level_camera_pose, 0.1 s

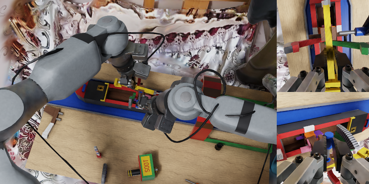R 2 1018 401, -41 84 34, -86 -49 16, 12. L -19 1013 468, 16 99 -3, -20 1 -98, 10. Camera 1290, 0 92 40, 100 0 0
R500755350459584534414451516012 L495753367516599497480501402010

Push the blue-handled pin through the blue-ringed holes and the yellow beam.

R501754350459584535414451516000 L496753367516599497480500402000
